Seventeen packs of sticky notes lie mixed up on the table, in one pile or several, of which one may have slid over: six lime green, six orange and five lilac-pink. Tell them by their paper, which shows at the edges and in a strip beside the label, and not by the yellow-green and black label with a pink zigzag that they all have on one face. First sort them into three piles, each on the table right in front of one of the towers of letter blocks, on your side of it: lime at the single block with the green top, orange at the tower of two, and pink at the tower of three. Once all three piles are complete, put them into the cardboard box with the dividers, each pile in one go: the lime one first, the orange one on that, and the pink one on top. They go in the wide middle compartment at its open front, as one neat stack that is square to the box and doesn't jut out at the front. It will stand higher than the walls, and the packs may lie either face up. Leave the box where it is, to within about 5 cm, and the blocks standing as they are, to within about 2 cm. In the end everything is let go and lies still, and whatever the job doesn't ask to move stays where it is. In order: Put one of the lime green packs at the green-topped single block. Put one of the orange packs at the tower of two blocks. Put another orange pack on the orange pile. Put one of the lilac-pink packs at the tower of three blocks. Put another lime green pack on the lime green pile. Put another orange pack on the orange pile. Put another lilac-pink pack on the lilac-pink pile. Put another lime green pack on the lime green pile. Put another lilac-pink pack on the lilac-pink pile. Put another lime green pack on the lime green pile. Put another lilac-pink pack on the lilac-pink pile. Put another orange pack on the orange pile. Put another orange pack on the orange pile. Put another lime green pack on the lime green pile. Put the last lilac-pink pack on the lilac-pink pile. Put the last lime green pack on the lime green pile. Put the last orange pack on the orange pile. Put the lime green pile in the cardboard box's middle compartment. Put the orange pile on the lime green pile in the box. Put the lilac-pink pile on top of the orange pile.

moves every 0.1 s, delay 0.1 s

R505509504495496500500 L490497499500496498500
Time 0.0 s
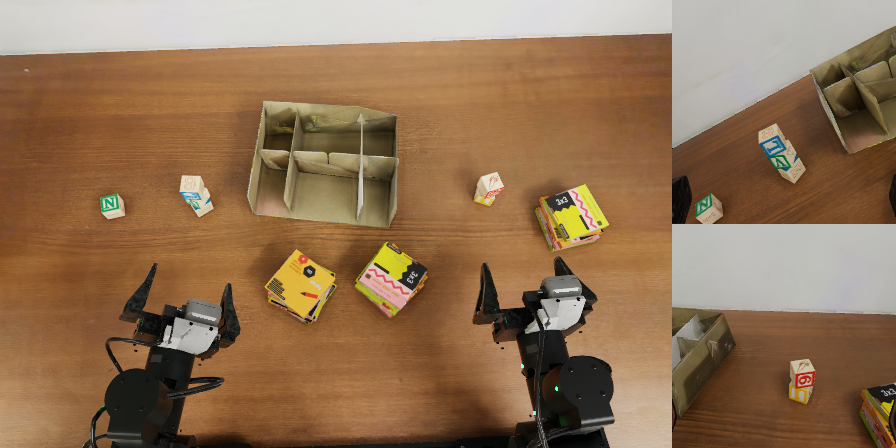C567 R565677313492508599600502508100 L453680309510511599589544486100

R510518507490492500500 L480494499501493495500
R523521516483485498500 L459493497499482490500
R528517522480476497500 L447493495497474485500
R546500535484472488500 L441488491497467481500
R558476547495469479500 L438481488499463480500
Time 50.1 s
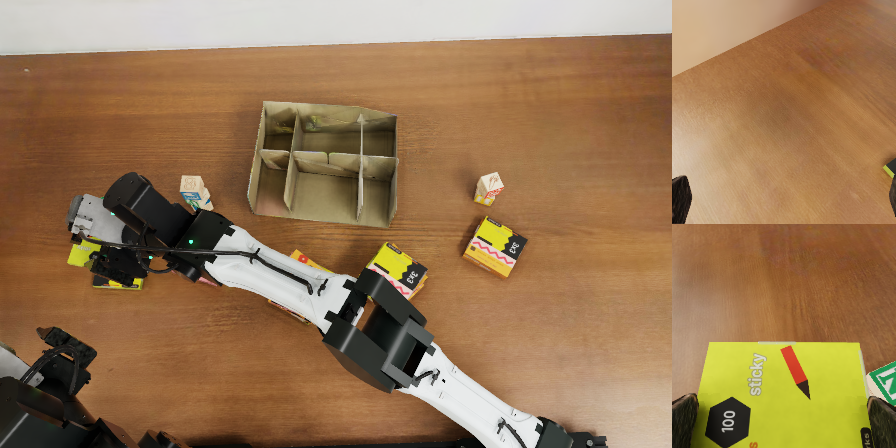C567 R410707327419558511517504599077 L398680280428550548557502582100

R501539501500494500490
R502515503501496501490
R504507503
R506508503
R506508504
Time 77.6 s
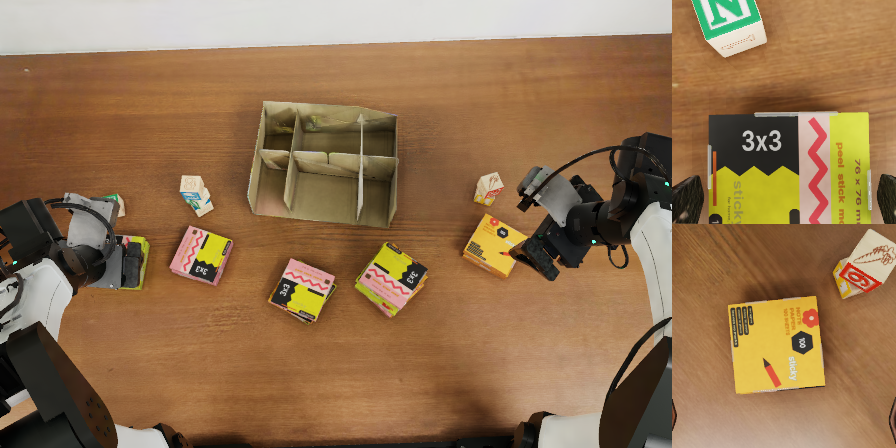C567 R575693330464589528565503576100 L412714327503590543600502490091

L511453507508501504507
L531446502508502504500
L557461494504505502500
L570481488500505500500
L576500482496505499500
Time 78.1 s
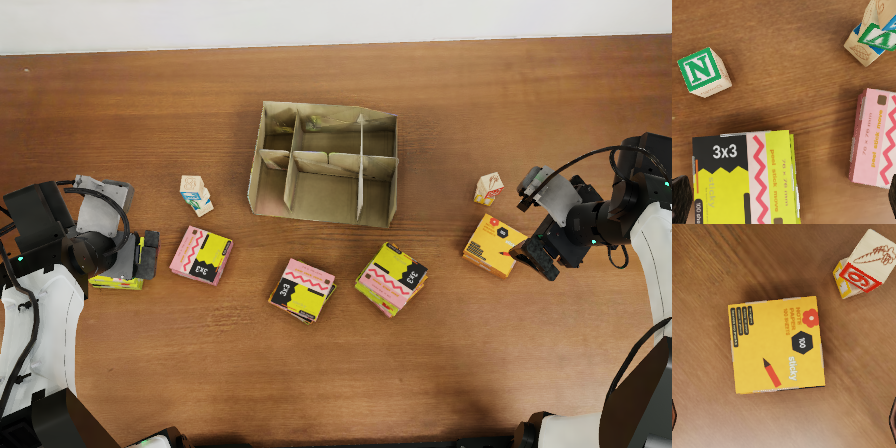C567 R575693330464589528565503576100 L429696329506586550598505480100

L577510478493505499500
L574509480494505500500
L573507481495504501500
L572505482496504501500
L571503483497504502500
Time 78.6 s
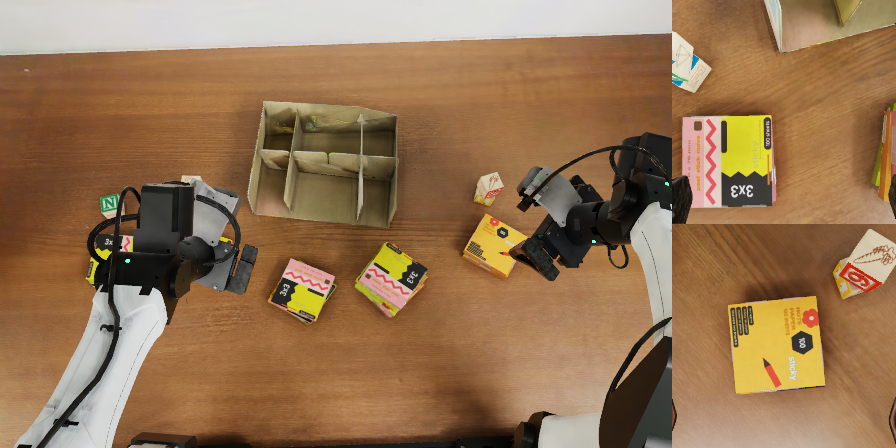C567 R575693330464589528565503576100 L462697323517588544593501462100

L570500487499504502500
L572497493500504502500
L573493496501504501500
L575492497502504501500
L571497495502503502500
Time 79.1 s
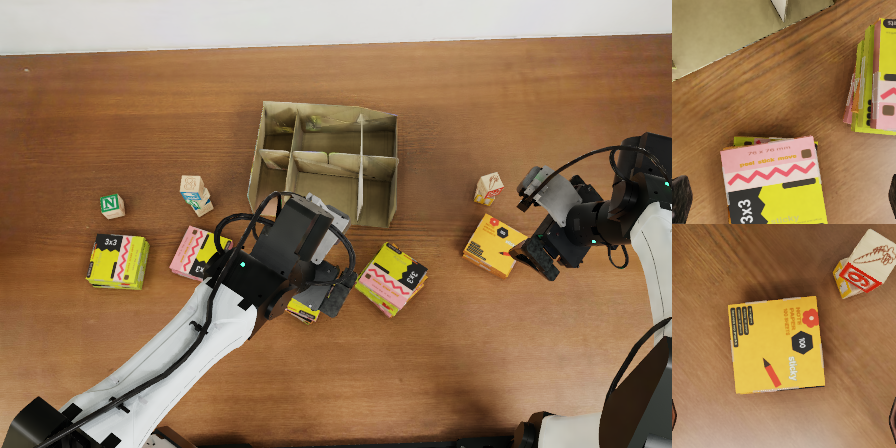C567 R575693330464589528565503576100 L501695316526589537583499444100

L567503493501502503500
L546511494501500503500
L529516497501498503500
L511511502502496502500
L504504506503496501500
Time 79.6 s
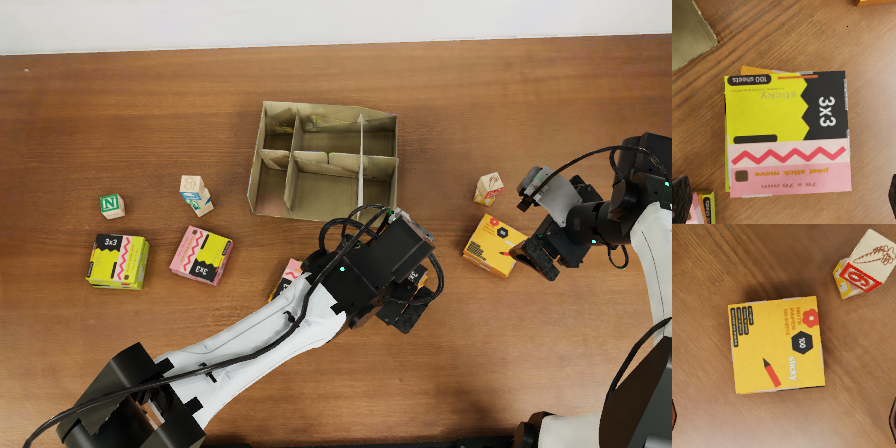C567 R575693330464589528565503576100 L522700312526591532578500438100

L500499507504496501500
L500498506504497501500
L500498506504497501500
L500499506503497501500
L500499504503498501500
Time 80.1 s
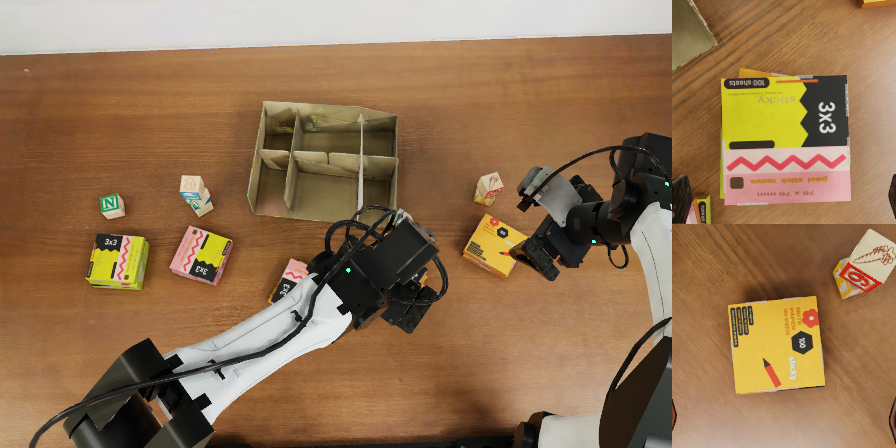C567 R575693330464589528565503576100 L522699313526590534579500439100

L500500503
hold
hold
hold
hold
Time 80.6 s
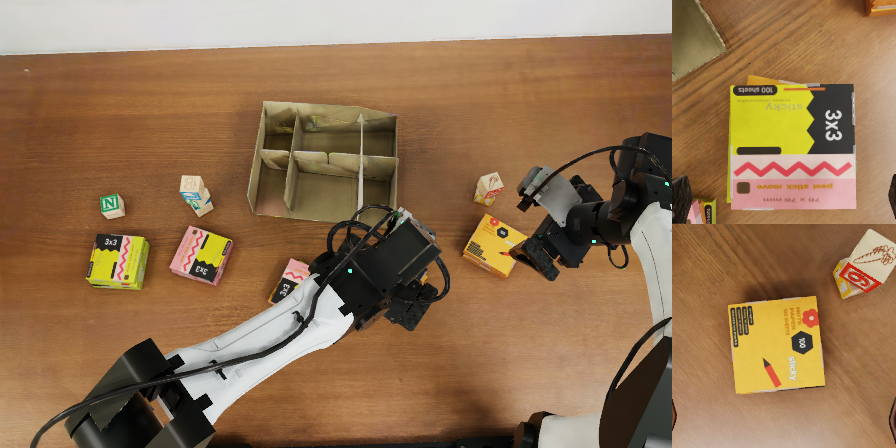C567 R575693330464589528565503576100 L522699314524590537580503441100

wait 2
L501511502498500501500
L502520506498499502500
L504525508
L505522510
L504512509500500499500
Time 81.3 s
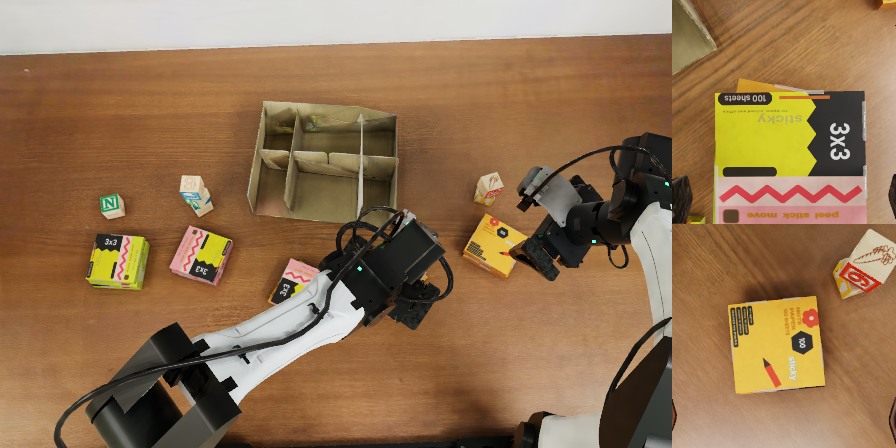C567 R575693330464589528565503576100 L524707315522591535580503441100

L504503507501500498500
L501498505
L499499503
L498499503
L498499503
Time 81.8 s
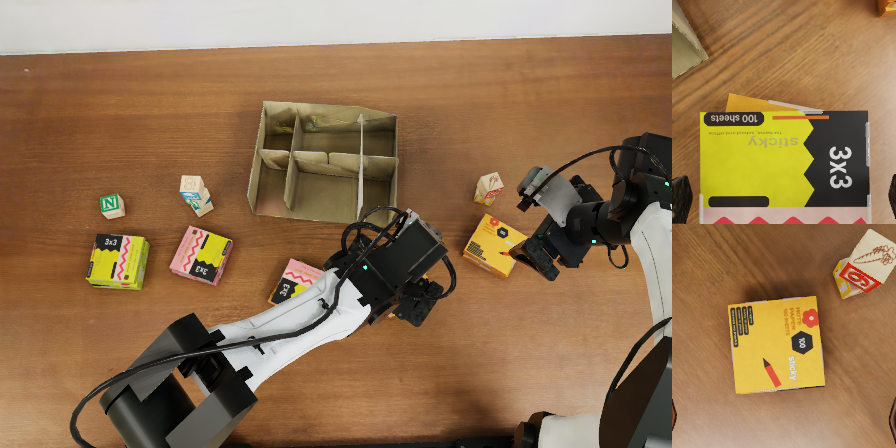C567 R575693330464589528565503576100 L525708317524590536580503441100

L498500502
L498500503
L498499502
hold
hold
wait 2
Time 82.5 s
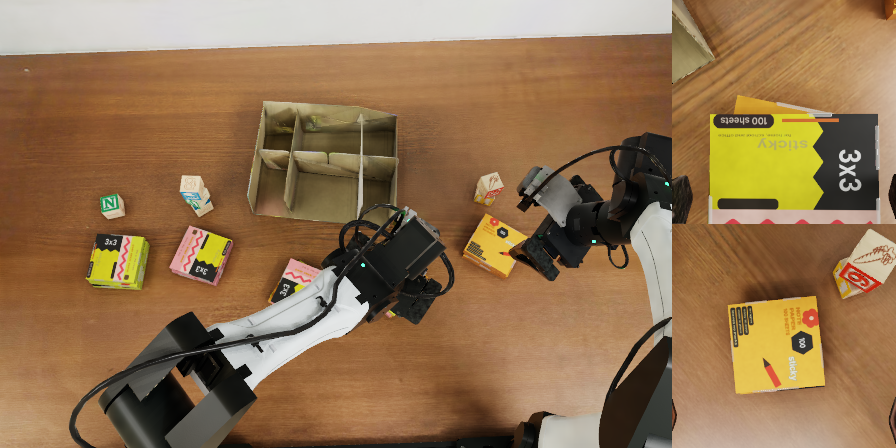C567 R575693330464589528565503576100 L525708317523590537581503441100

L500500500500500500468
L500500500500500500468
L504484503502500497485
L507467506503500495492
L486459506503499496492
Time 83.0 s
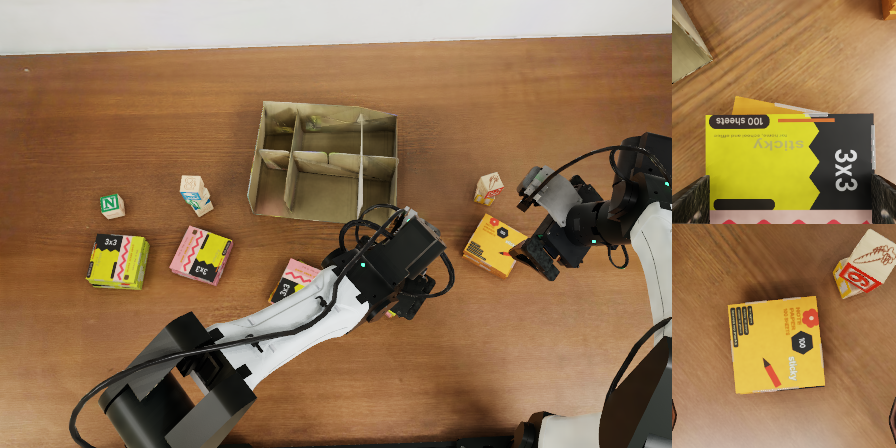C567 R575693330464589528565503576100 L525707318524590536581503441077

L465454505504498496491
L439470504503496498490
L422494500500495501490
L415517498497495504490
L417524500496495504490
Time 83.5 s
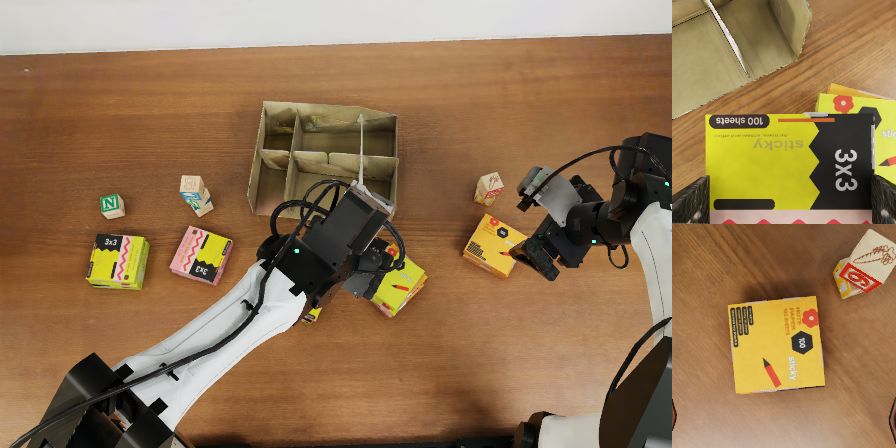C567 R575693330464589528565503576100 L505696322523588541586502448077

L422520503498496502490
L425516505499497501490
L426516504499497500490
L427518504499498500490
L431521502499499500490
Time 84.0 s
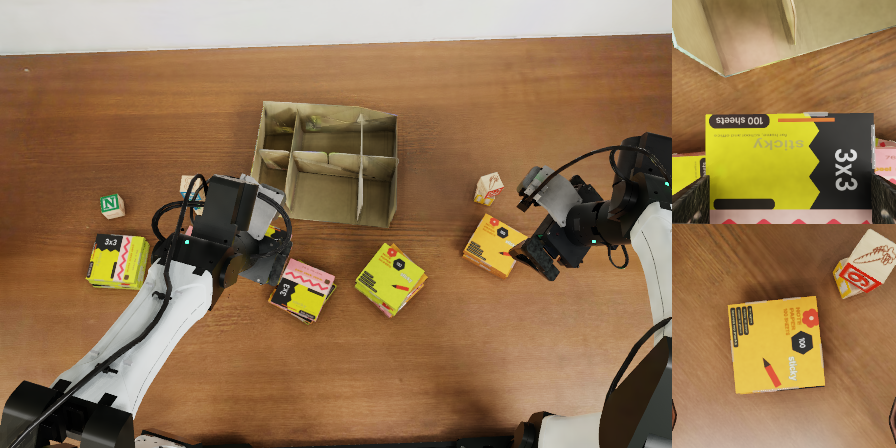C567 R575693330464589528565503576100 L465704329513590541593502464077

L436524501500499500490
L458530497
L478535493497503499490
L497527490497505498490
L504518488496504498490
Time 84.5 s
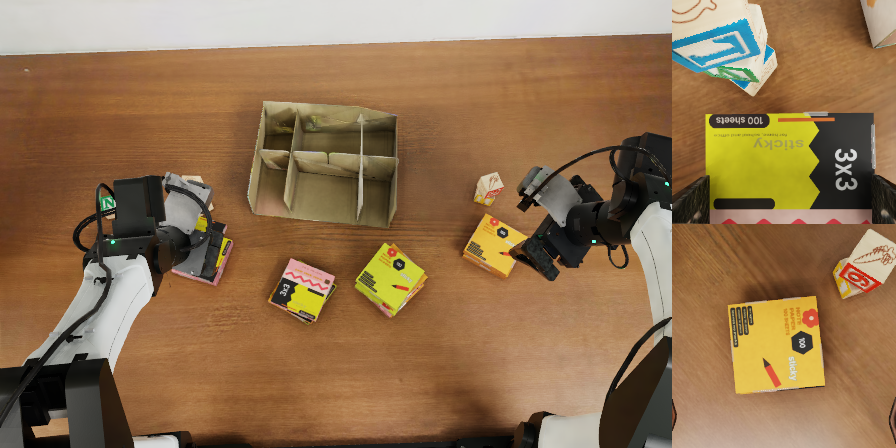C567 R575693330464589528565503576100 L445711333511589544595505468077

L505511489497503498490
L504509490497502498490
L504509490497501498490
L504510490497501498490
L503508491
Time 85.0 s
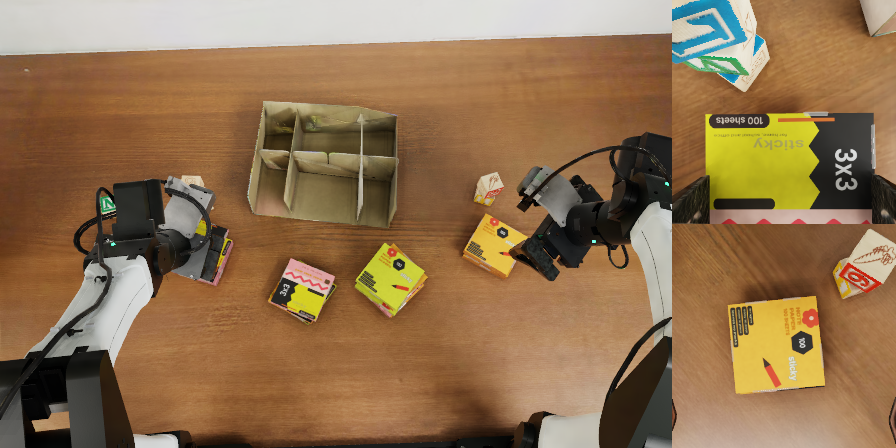C567 R575693330464589528565503576100 L446713331512589543594503466077

L502505495
L501502498
L500501499
L500501499
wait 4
L500500500500500501514
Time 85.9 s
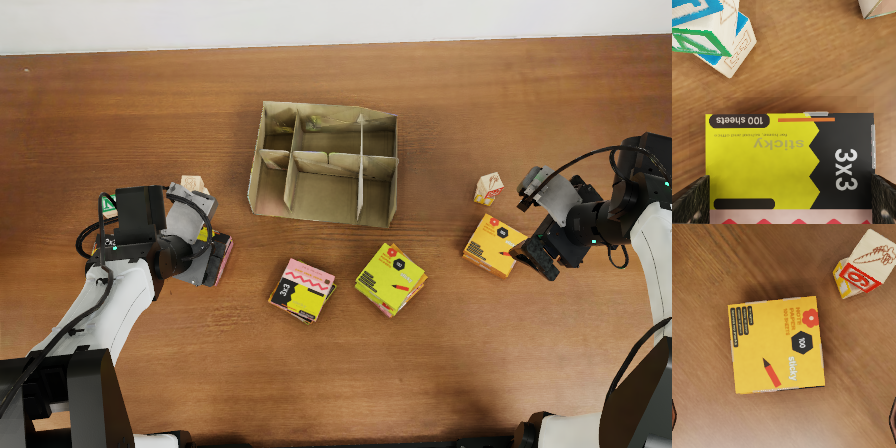C567 R575693330464589528565503576100 L447714330514590542594502466077

L500501500500500501509
L499484506503499501519
L499467511507499501513
L514455507507500501507
L530444507509501501500
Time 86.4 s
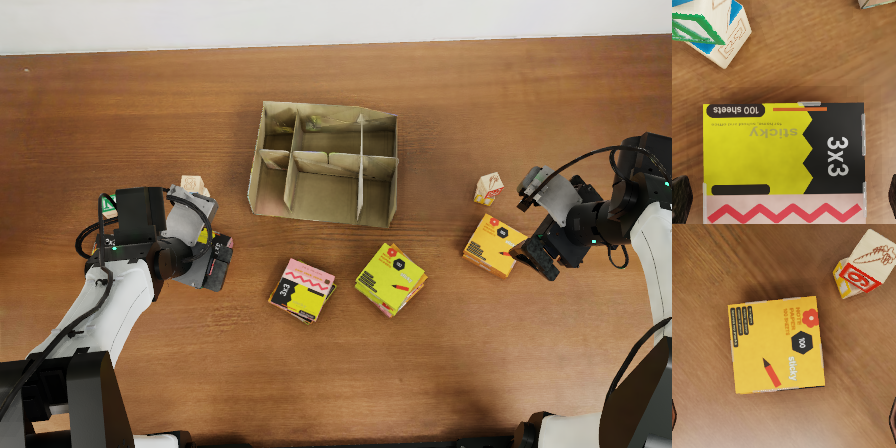C567 R575693330464589528565503576100 L447712328514591540594501465099

L551455499505503500500
L562473491501504500500
L568483489500504500500
L570484491502504501500
L572480494504503500500
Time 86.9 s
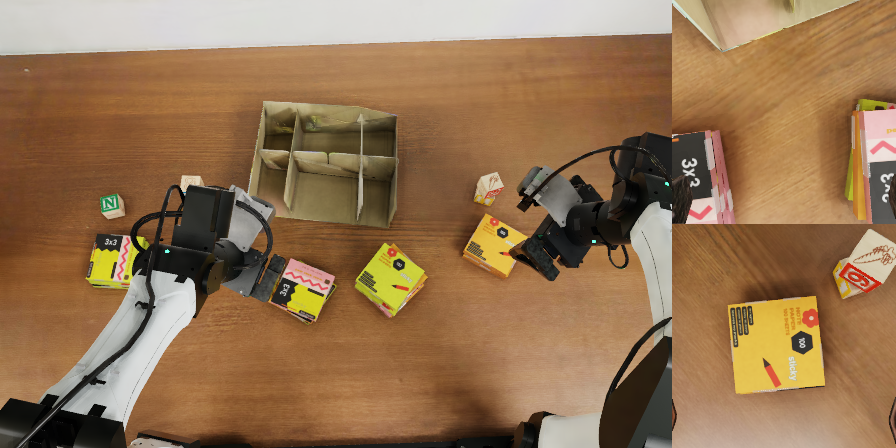C567 R575693330464589528565503576100 L471705323519591537588500452099

L573479496504503500500
L574482496503503499500
L574484495503503499500
L570488492503502500500
L566491491503502500500
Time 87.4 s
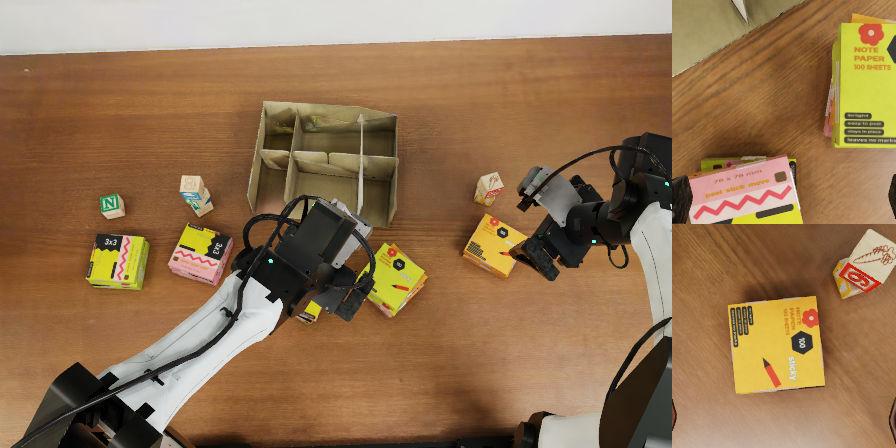C567 R575693330464589528565503576100 L504701316526590534579500439100

L548498494
L532503498502498500500
L517499504503496500500
L511492508504496499500
L509487509505497498500
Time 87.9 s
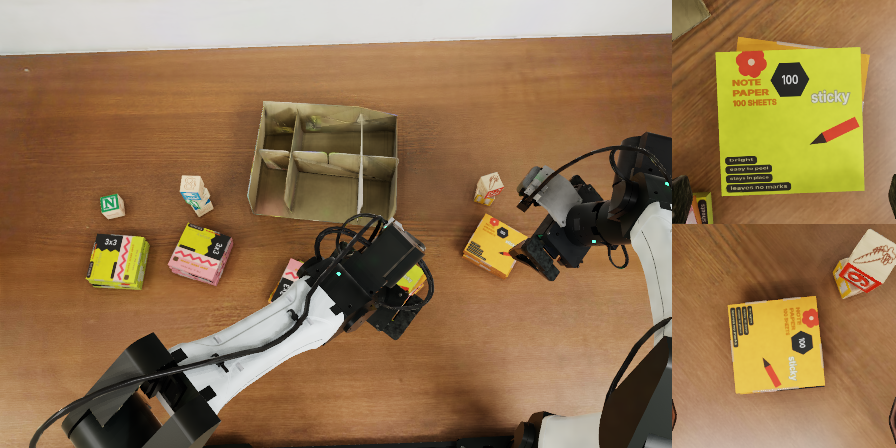C567 R575693330464589528565503576100 L518706311525592531577500436100

L509486509505498498500
L508486508505498498500
L508487508505498498500
L506489506504498499500
L504493504
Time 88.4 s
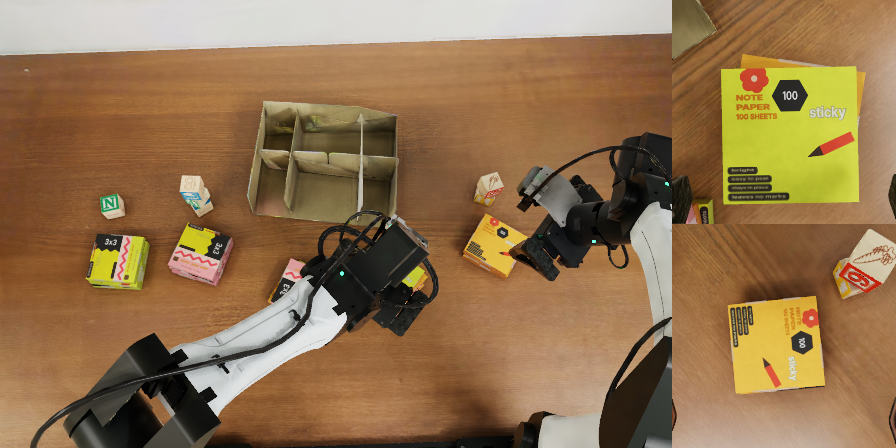C567 R575693330464589528565503576100 L520704313526591534578501437100

L502496502
hold
hold
hold
hold
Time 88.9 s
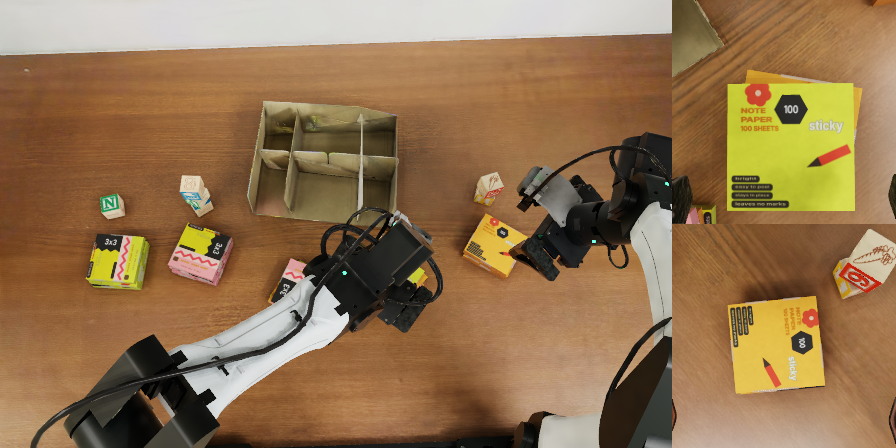C567 R575693330464589528565503576100 L521702314526590536579502438100

L501510502498501501500
L502519506498501502500
L505524509
L507523511
L507513510500501499500
L505505509501501497500
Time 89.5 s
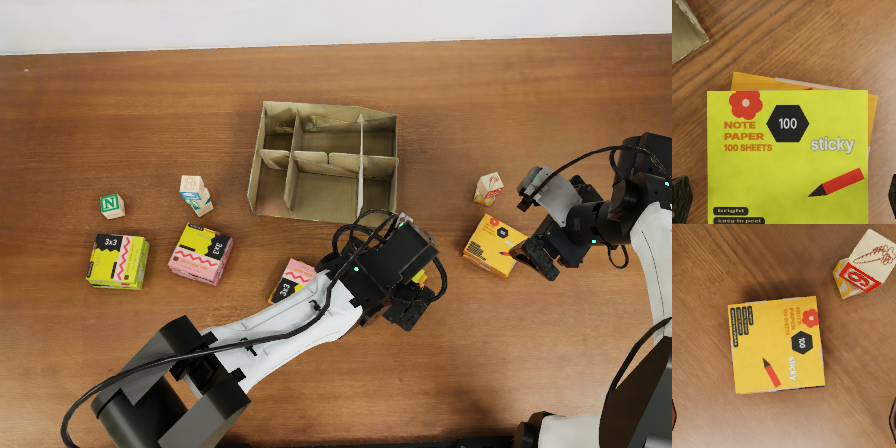C567 R575693330464589528565503576100 L523709315523591534579503438100

L502501506
L500501504
L499503503
L499503503
L499503502
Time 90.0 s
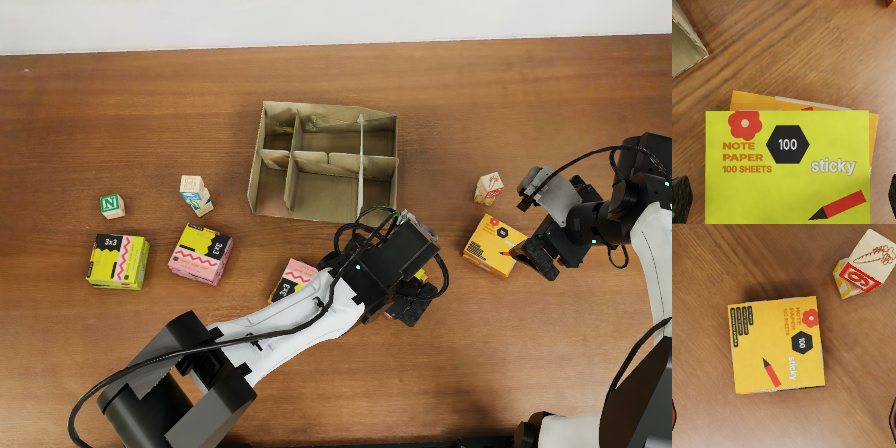C567 R575693330464589528565503576100 L524709318525590536579503439100

L499503500
L500503499
L499502499
L499502499
L499501499
